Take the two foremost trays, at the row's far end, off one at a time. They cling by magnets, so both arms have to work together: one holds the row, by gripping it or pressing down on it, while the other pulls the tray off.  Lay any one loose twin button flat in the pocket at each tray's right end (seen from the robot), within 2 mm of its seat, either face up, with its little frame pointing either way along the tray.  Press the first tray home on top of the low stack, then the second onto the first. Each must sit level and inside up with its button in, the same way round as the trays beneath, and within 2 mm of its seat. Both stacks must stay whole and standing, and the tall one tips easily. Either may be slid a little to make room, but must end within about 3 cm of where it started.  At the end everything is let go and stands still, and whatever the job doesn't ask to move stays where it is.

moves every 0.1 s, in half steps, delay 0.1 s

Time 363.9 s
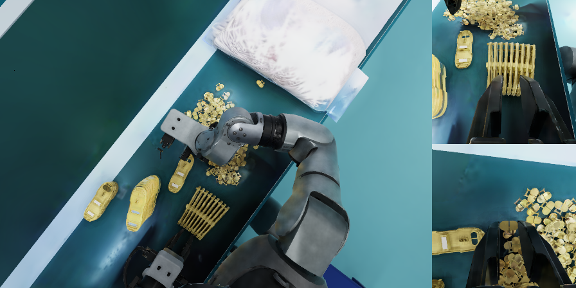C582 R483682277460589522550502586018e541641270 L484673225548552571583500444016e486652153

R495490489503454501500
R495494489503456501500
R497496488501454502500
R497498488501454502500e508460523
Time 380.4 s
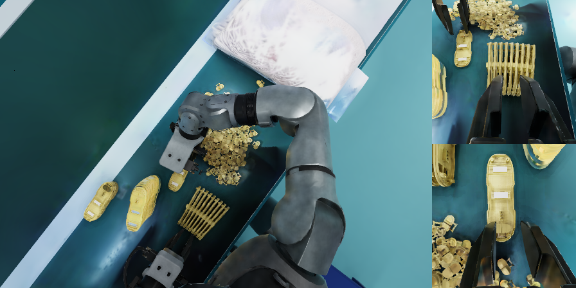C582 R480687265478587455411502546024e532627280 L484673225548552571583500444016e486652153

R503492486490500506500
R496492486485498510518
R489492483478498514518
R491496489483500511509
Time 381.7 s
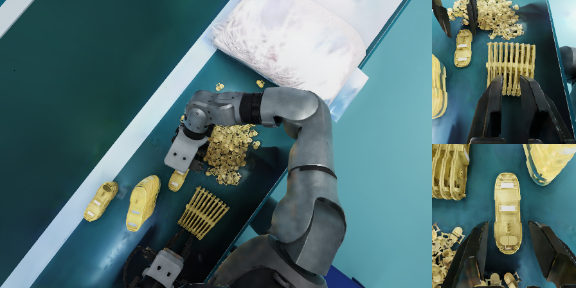C582 R480686262473579445411501545041e534629279 L484673225548552571583500444016e486652153

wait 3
R495508492499500503500
R491516482
R493522481502500503500
R500526488
R504520495
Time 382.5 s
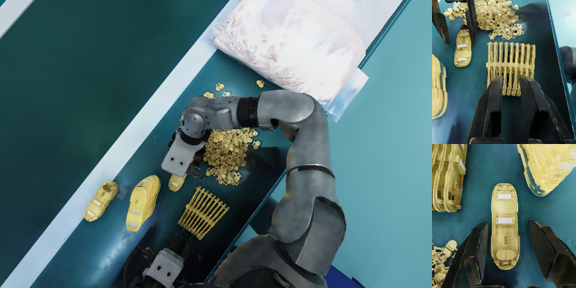C582 R478688259471577444411499545041e533630278 L484673225548552571583500444016e486652153

R506512498
R508510502
R508508502
R508508502503500498480
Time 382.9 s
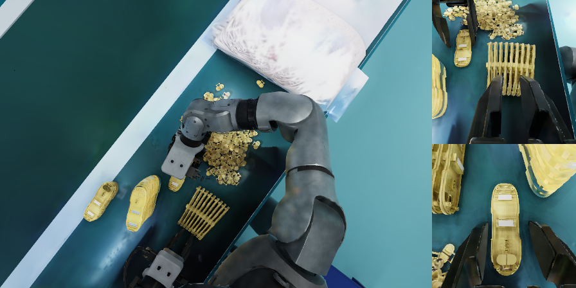C582 R477689258470577444411499545041e532631278 L484673225548552571583500444016e486652153

R508508502502500499480
R506506501502500499489
R506504501502500499490
R506504501501500497490
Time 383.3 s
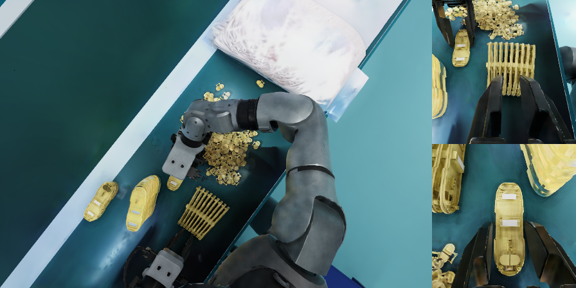C582 R478689258470578444411498545032e533631278 L484673225548552571583500444016e486652153

R506504501
R508486516
R510466531502502499490
R497456552500506500490
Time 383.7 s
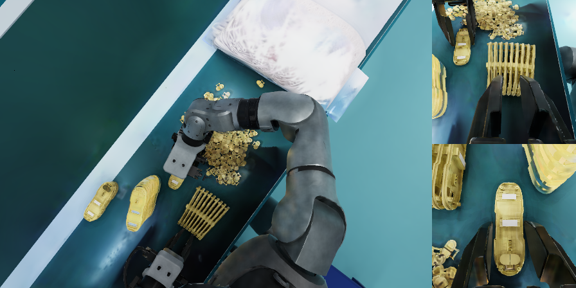C582 R479689260472579446411499545032e533630278 L484673225548552571583500444016e486652153

R471450559497508507490
R463458564495510508490
R448466557496510505490
R433472547496510505490
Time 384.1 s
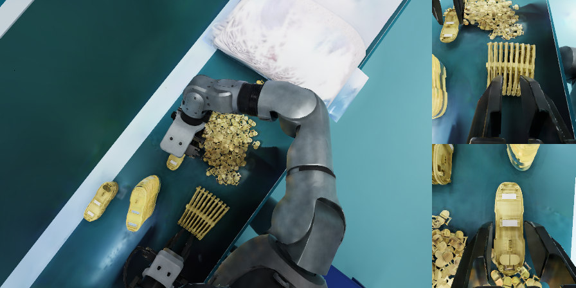C582 R477683271470580448413500549032e531627280 L484673225548552571583500444016e486652153

R422474545497510507490
R449480532498508504490
R446480513499506503490
R433478495501506502490
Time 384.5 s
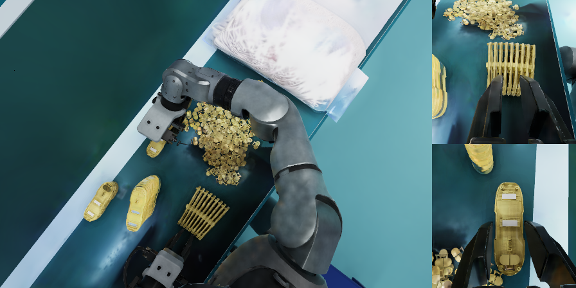C582 R467681277467579448415500553032e521628279 L484673225548552571583500444016e486652153

R423476487502506503490
R437482471
R442484454
R447482446
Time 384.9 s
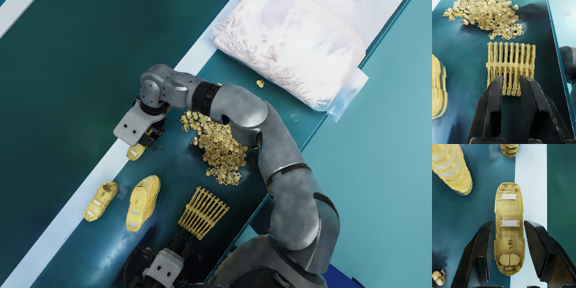C582 R456679273466579450418500557032e512627276 L484673225548552571583500444016e486652153

R446478442
R450480444502498503490
R454480446
R463482457
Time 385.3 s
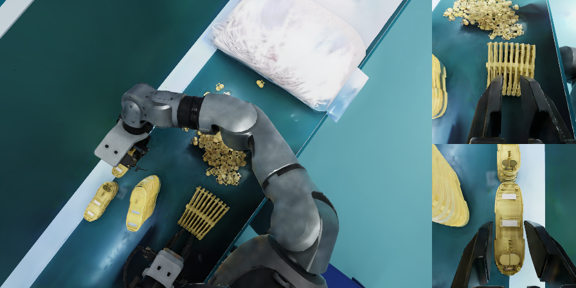C582 R449677264466580450418501557032e508627274 L484673225548552571583500444016e486652153

R467482464
R471482469
R473482472
R476482477
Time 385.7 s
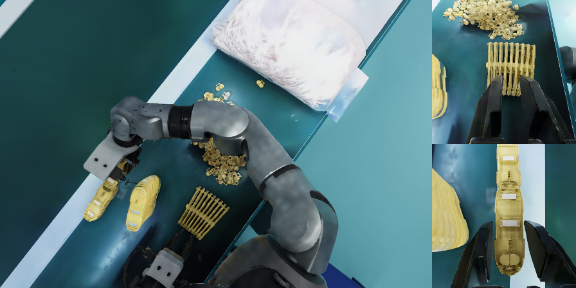C582 R445677259467580450418501557032e505627273 L484673225548552571583500444016e486652153

R479482478500496504490
R479482478
R479484478
R479484478
